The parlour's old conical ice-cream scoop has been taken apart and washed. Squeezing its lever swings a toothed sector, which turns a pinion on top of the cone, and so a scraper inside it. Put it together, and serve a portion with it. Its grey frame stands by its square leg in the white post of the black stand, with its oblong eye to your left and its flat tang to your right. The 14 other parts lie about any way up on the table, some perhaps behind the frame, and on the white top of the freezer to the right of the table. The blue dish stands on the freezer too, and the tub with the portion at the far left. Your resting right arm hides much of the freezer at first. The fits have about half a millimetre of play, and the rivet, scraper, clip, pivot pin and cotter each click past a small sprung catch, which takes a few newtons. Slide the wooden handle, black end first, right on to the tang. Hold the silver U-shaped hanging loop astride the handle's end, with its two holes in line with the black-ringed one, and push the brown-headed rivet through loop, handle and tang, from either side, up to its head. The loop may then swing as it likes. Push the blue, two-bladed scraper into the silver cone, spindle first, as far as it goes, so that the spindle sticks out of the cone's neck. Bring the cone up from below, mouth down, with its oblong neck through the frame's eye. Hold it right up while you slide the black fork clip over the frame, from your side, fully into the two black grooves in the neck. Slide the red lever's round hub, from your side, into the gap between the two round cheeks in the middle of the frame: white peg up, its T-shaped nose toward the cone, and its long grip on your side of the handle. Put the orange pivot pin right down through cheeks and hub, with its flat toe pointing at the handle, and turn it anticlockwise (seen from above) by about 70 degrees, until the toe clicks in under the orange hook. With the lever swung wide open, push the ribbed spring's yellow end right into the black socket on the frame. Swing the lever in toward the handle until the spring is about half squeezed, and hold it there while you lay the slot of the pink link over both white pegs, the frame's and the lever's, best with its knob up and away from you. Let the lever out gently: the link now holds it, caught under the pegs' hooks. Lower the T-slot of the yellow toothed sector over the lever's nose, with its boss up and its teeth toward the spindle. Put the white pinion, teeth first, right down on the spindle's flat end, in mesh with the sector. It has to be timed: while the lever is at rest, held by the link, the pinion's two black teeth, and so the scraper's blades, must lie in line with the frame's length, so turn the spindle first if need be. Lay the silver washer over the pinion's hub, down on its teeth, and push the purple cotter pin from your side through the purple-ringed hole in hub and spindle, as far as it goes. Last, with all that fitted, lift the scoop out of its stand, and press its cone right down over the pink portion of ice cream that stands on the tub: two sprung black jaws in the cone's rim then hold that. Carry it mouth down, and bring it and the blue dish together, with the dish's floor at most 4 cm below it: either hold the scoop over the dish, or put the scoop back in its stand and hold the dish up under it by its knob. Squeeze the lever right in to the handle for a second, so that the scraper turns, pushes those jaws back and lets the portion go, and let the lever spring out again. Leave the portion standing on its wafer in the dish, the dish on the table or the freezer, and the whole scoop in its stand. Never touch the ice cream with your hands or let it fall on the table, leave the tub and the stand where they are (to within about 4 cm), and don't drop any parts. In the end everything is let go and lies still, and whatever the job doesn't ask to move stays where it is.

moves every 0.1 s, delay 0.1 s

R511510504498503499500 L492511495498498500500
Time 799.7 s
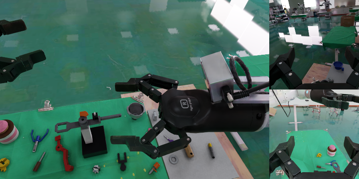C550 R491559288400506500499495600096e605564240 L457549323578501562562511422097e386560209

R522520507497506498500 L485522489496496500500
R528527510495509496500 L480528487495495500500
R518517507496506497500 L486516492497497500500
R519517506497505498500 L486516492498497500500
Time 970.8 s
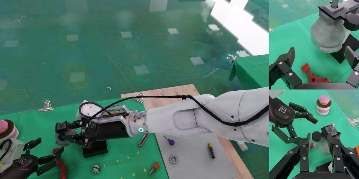C550 R452632312414549512513499599035e567541276 L435658314533550580594491466096e385560208

R500502498 L496520490484493493460
R500501498 L497519492484493493460
R500501498 L498516493485493494461
L500514492484493494473
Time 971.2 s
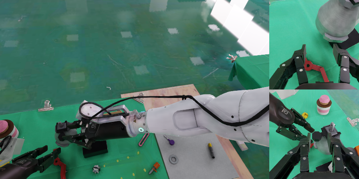C550 R452632312414550511513499599035e567540276 L434665310531564570595475480049e384555211

L503512492484493494485
L503509493485492495500
L503510491484491495500
L504506494484491496500
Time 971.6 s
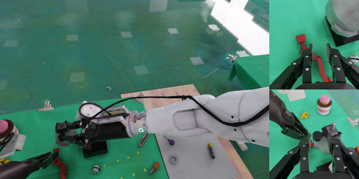C550 R452632312414550511513499599035e567540276 L434670307530575560594466495029e385549218

L504504495485491497500
L505504494486490497500
L505503494486489498500
L505502495486489499500
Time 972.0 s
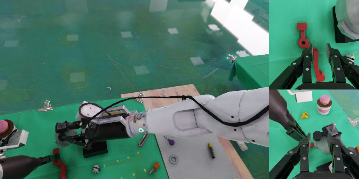C550 R452632312414550511513499599035e567540276 L435672304526586545590462520028e393537234

L505500496486489500500
L504505498491493500500
L504508501497498500500
Re504504498 L502510500498499500500
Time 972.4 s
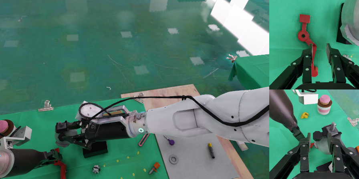C550 R452632312414550511513499599035e567541276 L437673303522591534587466536028e403531243

Re504504498 L503508501
L503507502499499500500
L503508500
L503507501499499500500
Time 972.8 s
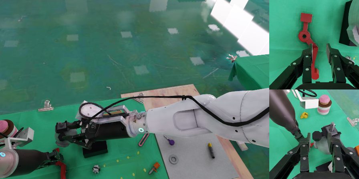C550 R452632312414550512513499599035e568541275 L437676304521592533586466538028e404534244

L502505501
L502502500
hold
hold
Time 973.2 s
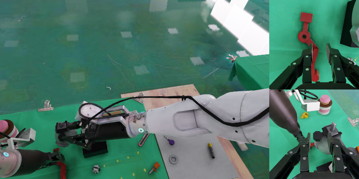C550 R452632312414550511512499599035e568541275 L438678304521592533586467539028e405536244

hold
L503496485496502498500
L505492471493504497500
L502492475494503498500
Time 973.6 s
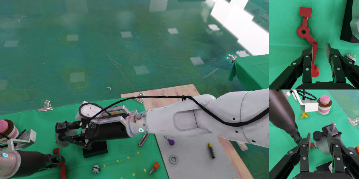C550 R452632312414550511513499599035e568541275 L439677300523593529586467538028e404535244

L502492479495503498500
L503491479494503498500
L501492480494503498500
L502493485496502498500
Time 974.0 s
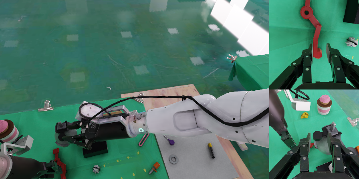C550 R452632312414550511513499599035e568541275 L440675291526594521587468537028e401532242

L499496493
L501502498
L502507500
L502509500
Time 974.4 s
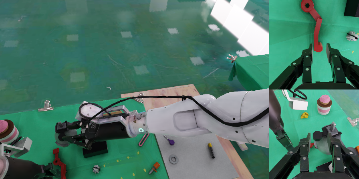C550 R452632312414550511513499599035e568541275 L440674288528594517587468537028e400532241

L503507501500501500500
L503506502
L502507501
L502507500
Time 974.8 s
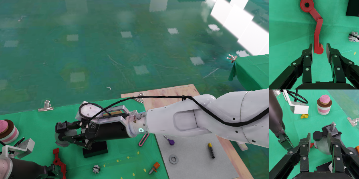C550 R452632312414550511513499599035e568541275 L441677288528595517587468536028e401535241

L502504500
hold
hold
hold
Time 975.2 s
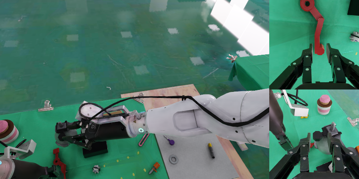C550 R452632312414550511513499599035e568541275 L441678288528595516587468536028e401537241

L502510502
L504520504
L505523501
L506521501
L504516501
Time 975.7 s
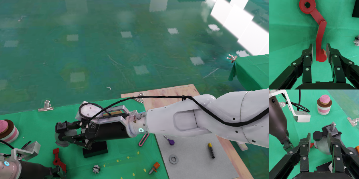C550 R452632312414550511513499599035e568541275 L443685289528595517587468536028e404544241

L504511500
L501505500499500500472
L501501500499500500472
L500500500500500500483
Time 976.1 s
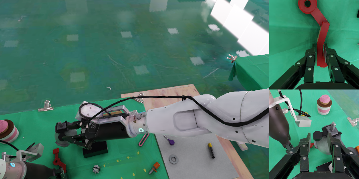C550 R452632312414550511513499599035e568541275 L444689289528595516587468536015e406548241

L500500499500500500489
L500500499500500500489
L499500500500500500489
L499493500
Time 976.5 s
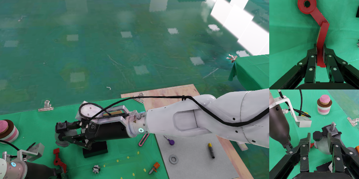C550 R452632312414550511513499599035e568541275 L444689289528595516587468536012e406548242

L499485500
L499476501
L498471501
L498482502
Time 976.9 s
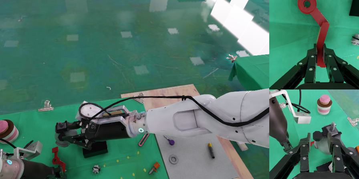C550 R452632312414550511513499599035e568541275 L445682289529595516587467537012e404542242

L498494501
L499501498
hold
hold
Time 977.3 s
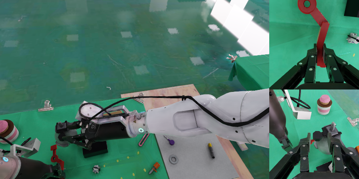C550 R452632312414550511513499599035e568541275 L444679289528594516587467537012e403538242

hold
L505488499497494495490
L511476497494488490490
R517487498507498503500 L513469498494485487490
R534473495513495507500 L513469498494485487490
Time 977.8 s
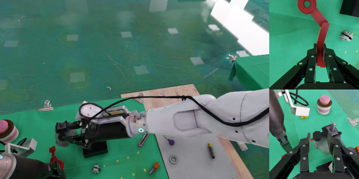C550 R452631311413549511511497599035e570542274 L447673288535593514580462547012e400537240

R541471496515496508500 L513469496493486487490
R536473495516497508500 L514468497493486487490
R527476491515497508500 L512468499494486486490
R524479492515497508500 L512468498494487486490
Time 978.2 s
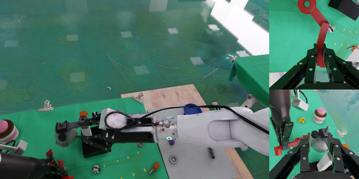C550 R465620309408536515506475597035e587544267 L452661287549586514560455566012e394535235

R519481490516497508500 L511468498494487486490
R517483491516497507500 L511466499494487485490
R515484490516497507500 L510464500494487484490
R513484490516497508500e510522482 L509463500495488484490
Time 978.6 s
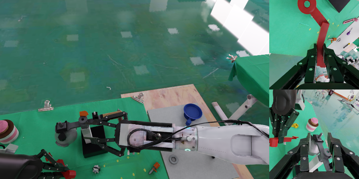C550 R473611305404522517505453588035e595550259 L457648286562576517537451579012e388535228

R511486489515498508500e506523483 L508462501496489484490
R510487489515498507500 L507462502496490485490
R506491492510498505500 L505474502497493490490
R504491494509499504500 L504473502498494490490
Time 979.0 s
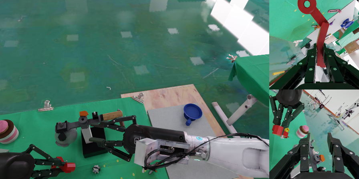C550 R477606301402509517507435576035e597558253 L459634286574564523515451586012e384536222

R503488491512498505500 L504466501498493488490
R504489491510498505500 L503467502498494488490
R503490492509498505500 L504467504498494489490
R502490491511498505500 L505464506498494489490
